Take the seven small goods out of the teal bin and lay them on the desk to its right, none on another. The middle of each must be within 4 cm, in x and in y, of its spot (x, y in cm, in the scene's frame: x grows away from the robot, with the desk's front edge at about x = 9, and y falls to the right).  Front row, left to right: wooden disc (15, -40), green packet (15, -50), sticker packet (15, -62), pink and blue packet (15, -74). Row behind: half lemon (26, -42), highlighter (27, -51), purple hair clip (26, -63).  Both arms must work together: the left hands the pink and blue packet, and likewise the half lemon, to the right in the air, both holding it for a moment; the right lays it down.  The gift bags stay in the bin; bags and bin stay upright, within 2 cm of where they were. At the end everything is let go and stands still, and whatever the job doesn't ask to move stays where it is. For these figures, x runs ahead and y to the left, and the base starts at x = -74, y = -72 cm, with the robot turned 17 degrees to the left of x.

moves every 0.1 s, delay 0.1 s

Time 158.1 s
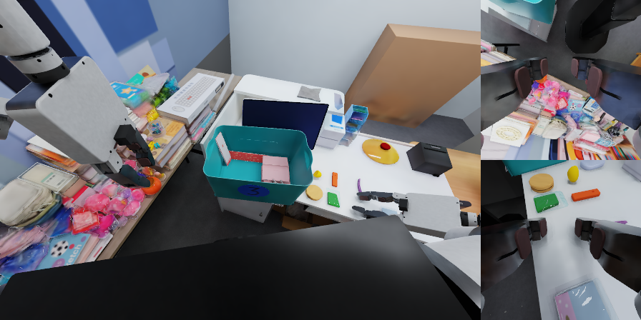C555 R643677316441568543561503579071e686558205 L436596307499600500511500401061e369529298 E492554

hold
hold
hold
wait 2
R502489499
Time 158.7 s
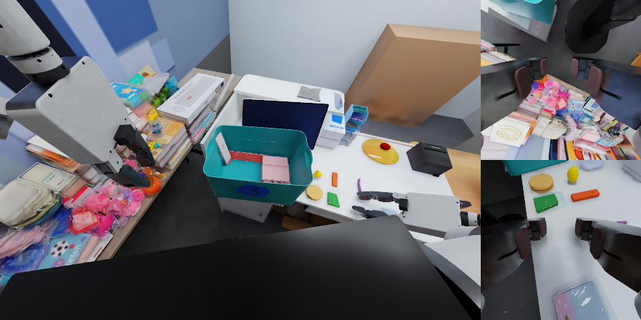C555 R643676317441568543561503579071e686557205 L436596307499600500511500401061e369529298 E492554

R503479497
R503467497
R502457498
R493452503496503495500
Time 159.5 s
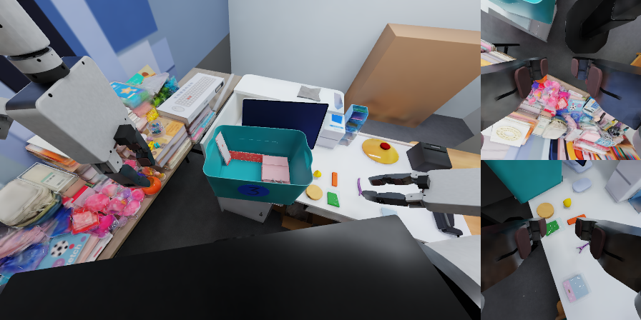C555 R636643320452580537568506573071e681537204 L435596307499600500511500401061e369530298 E491554

R489464518498502492500e523661553
R487458522500504489500e521643613
R479445526496507486500e527562646 Le496498501
R481425531494509481500e533448639 Le494495502
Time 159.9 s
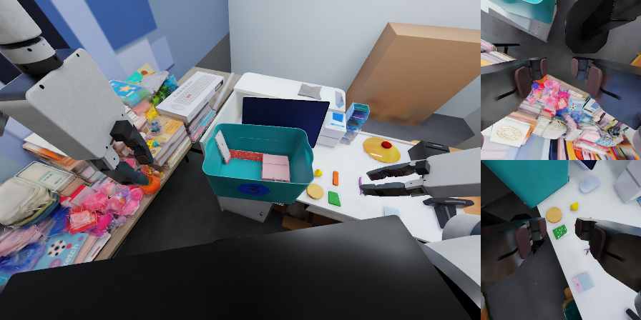C554 R620633321458586528570511571071e683570221 L430597309499600500510500401061e364530300 E491554

R480424530493510478500e520361612 L499497501e496494505
R462445520491505482500e490341585 L500496500e496494505
R459461515492511488506e471365558 L500495499
R456475513493519494506e460403552
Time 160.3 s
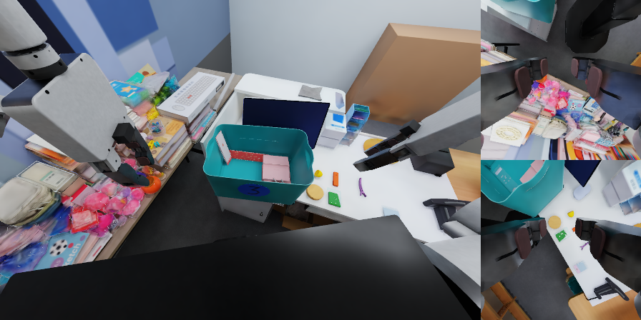C554 R606609331482596520581503559073e686535265 L430598309499600500510500400061e364531300 E491554

R446487508493517497500e454425553
R444492505493517497500
R443497506493517497508 L500503500
R443499506494516497508 L500503500
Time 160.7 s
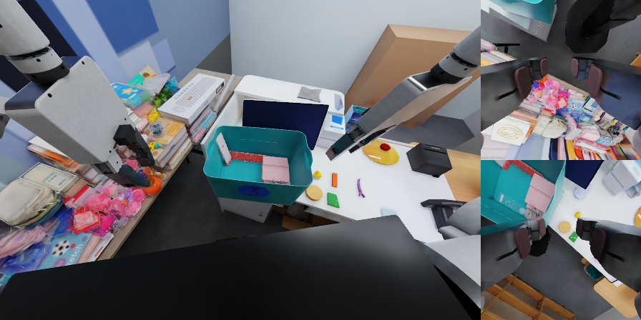C555 R588602334492599513594504533079e671503285 L435596307499600500511500401061e369528297 E491554

R442500506494516497500 L500503500
R442500506493517497500e430476543
R444508505493519497500e431487541
R445516503493521497500
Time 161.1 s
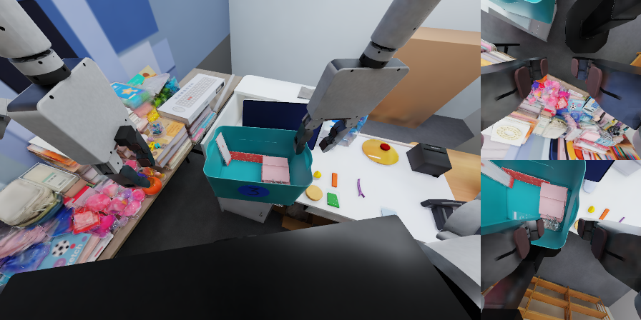C555 R559603337498600504600502501084e640491304 L435597307499600500511500401061e368529297 E491554

R457526500495512498500
R469534497498503499500
R482540494
R490544492
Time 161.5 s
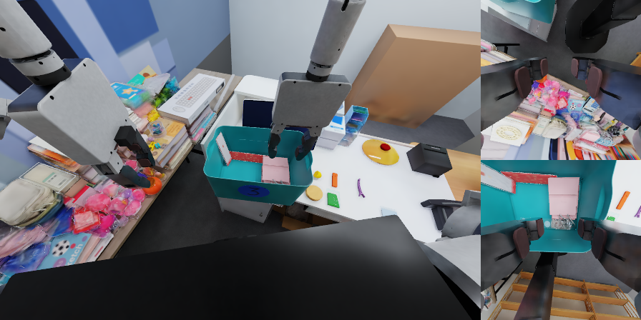C555 R545614337499600500599501488083e623492313 L435597307499600500511500401061e368529297 E491554

R495545491
R498544491
R499537493
R499530494
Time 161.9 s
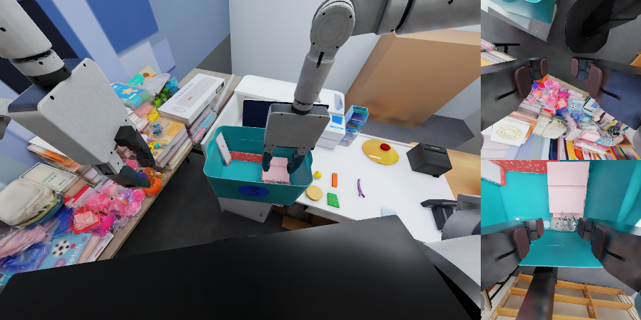C555 R542632334499600500599501489083e619497318 L435597307499600500511500401061e368529297 E491554

R499516496
R500504498
hold
hold
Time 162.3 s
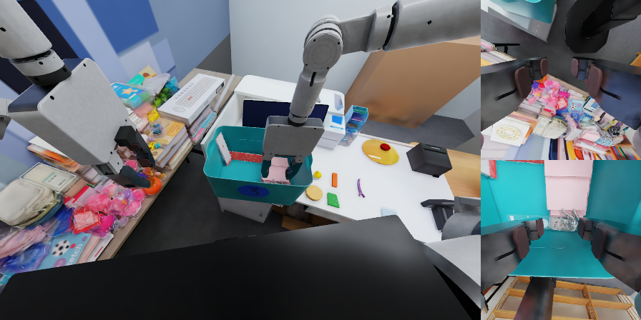C555 R542639332500600499599500489083e617500321 L435597307499600500511500401061e368529297 E491554

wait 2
R503508497500501499489
R506517493500501499489
R508524490500501498482
R509527489500502497482
R510528488499502497480
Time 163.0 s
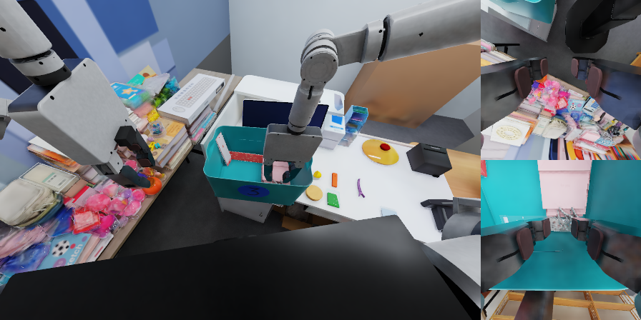C555 R545648330502600500599498486052e615501322 L435597307499600500511500401061e368529297 E491554

R510529488499503498483
R508528490500502498490
R506526492500501498490
R504525494
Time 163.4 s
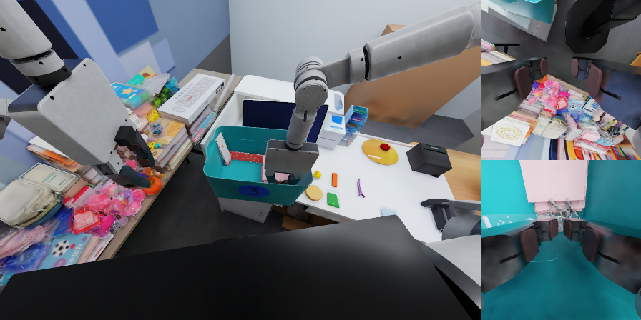C555 R548660326505600499598495482024e611505325 L435597307499600500511500401061e368529297 E491554

R502525495
R501523496
R500521497
R500516499
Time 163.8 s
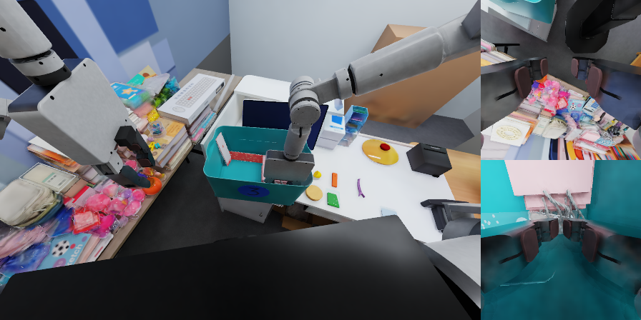C555 R549669325506600499598494482022e608509328 L435597307499600500511500401061e368529297 E491554

R500513499
R500507499
hold
hold
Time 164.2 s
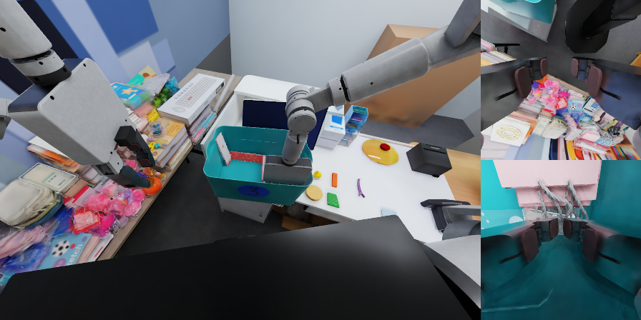C555 R549673324506600499598494483022e606512329 L435597307499600500511500401061e368529297 E491554

hold
R499500500
R499501500
R499502501
R499502501
R499502500
R499502499
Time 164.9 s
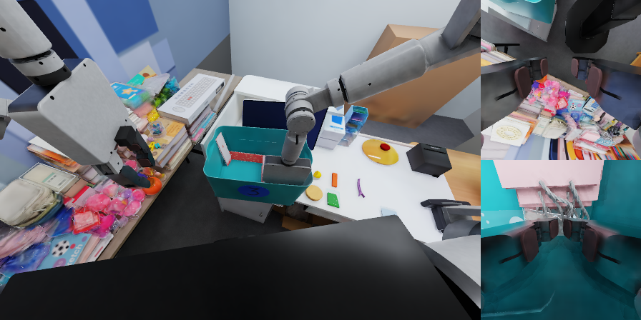C555 R548674324506600499598494483022e605512330 L435597307499600500511500401061e368529297 E491554

R498502500
R498501500
R499501500
R499502500
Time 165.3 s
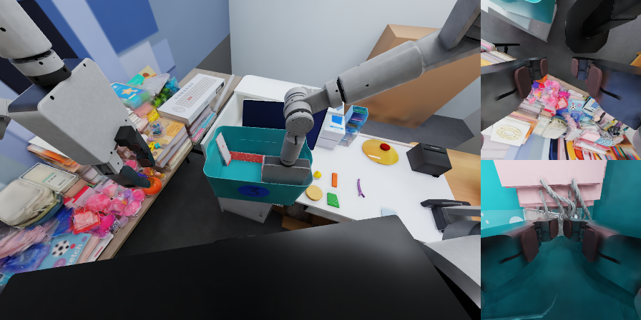C555 R548675324506600499598494483022e604513330 L435597307499600500511500401061e368529297 E491554

R499502500
R499502500
R499502500
R499502500
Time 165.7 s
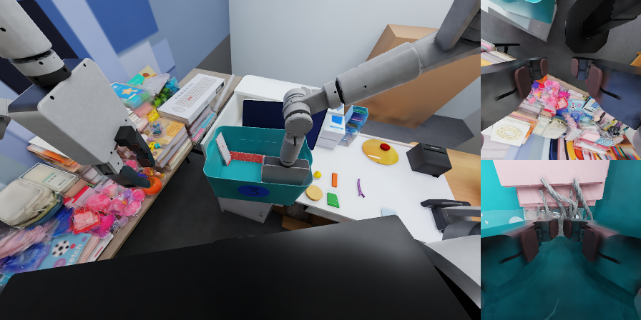C555 R547676324506600499598494483022e604514330 L435597307499600500511500401061e368529297 E491554

R498502500
R498502499
hold
R499501500
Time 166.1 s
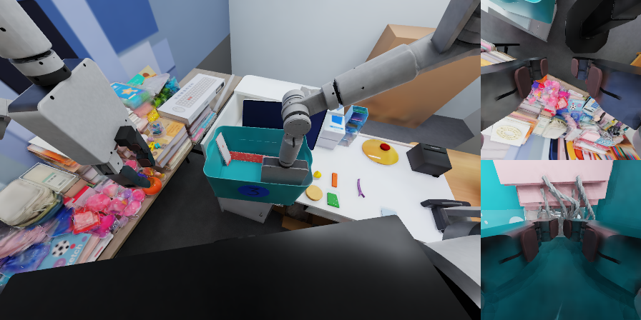C555 R547677324506600499598494483022e603514330 L435597307499600500511500401061e368529297 E491554

R499502500
R499502500499500500500
R499502500
R499502500
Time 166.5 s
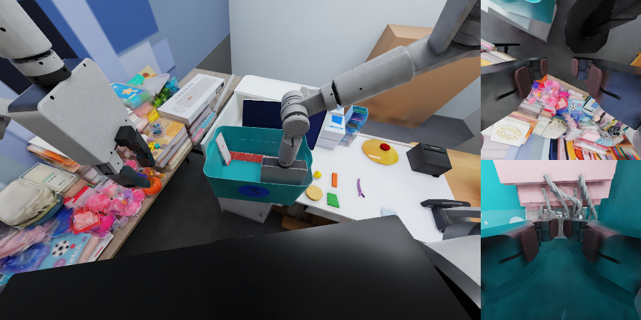C555 R546677324506600498598494482022e603515331 L435597307499600500511500401061e368529297 E491554

R500500500
R500500500
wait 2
R493500501
R487500502
R484500501
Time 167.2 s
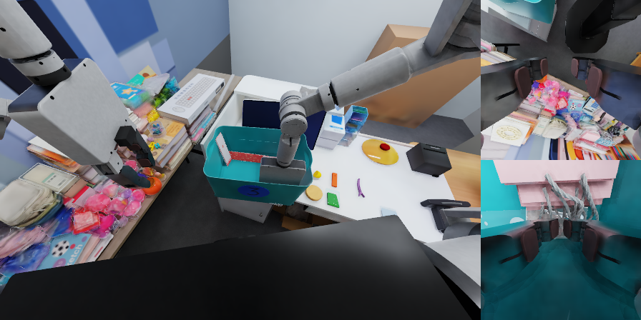C555 R544678325506600498598494482022e601516331 L435597307499600500511500401061e368529297 E491554

R484500501
R483500502
R483500502
R484500502
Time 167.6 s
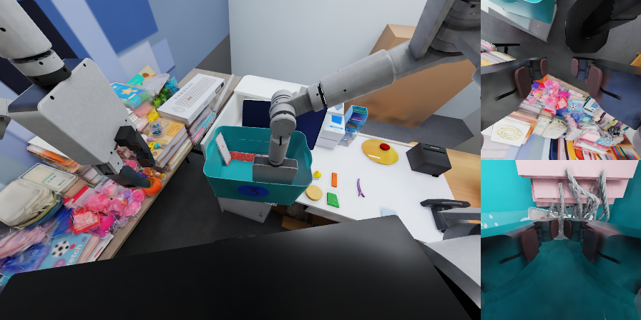C555 R537678326506600498598494482022e595518331 L435597307499600500511500401061e368529297 E491554

R485500502
R491500501
R497500499
hold
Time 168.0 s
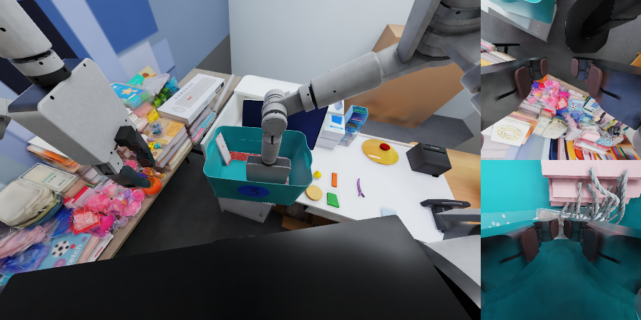C555 R533678326506600498598494482022e592519331 L435597307499600500511500401061e368529297 E491554

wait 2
R501492500500500500495
R503484500500500500495
R514488499499499498500
R524495497498498495500
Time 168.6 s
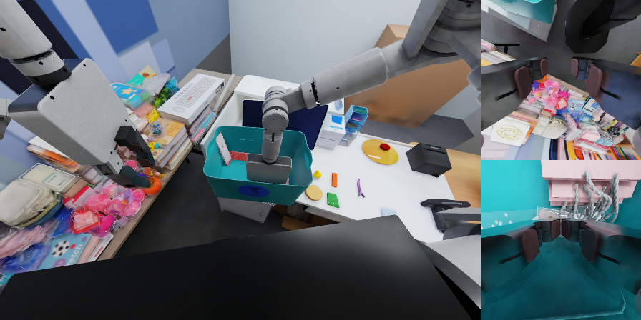C555 R534675326506600498598493482017e593518331 L435597307499600500511500401061e368529297 E491554

R528498496498498494500
R529499496498497495500
R530500496498497495500
R529500496498498494500
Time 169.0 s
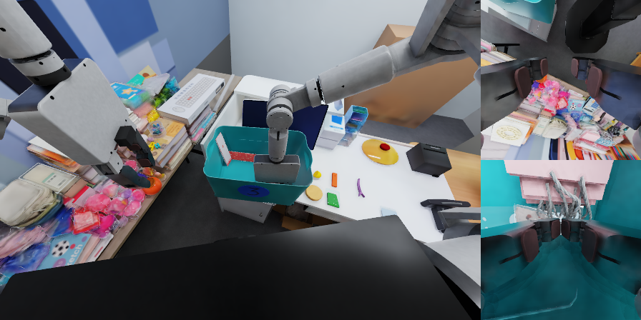C555 R548674324516599495598484488017e596517331 L435597307499600500511500401061e368529297 E491554

R521503497499498496500
R512508498499499498500
R506511499
R502512498
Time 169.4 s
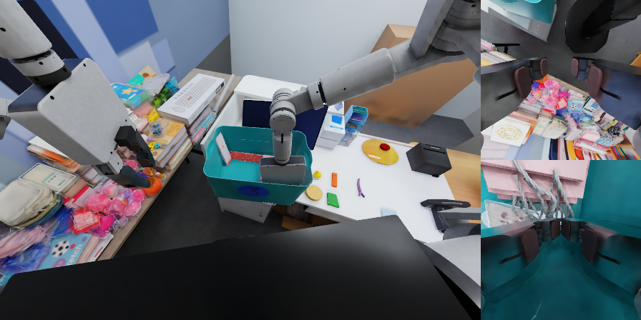C555 R555676322520598494597479490017e597518331 L435597307499600500511500401061e368529297 E491554

R500507499
hold
hold
hold
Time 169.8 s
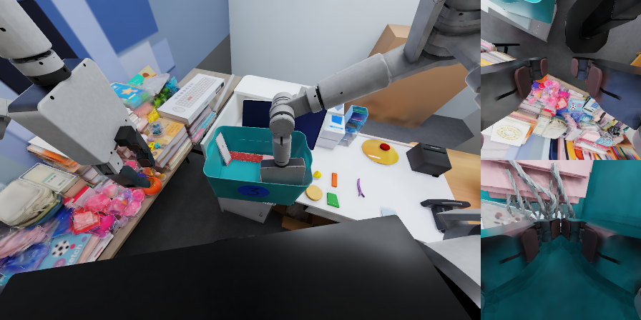C555 R555678322520598493597479490017e596520332 L435597307499600500511500401061e368529297 E491554

hold
R500501500
hold
R500501500
R500502500
R501502499
R500502500
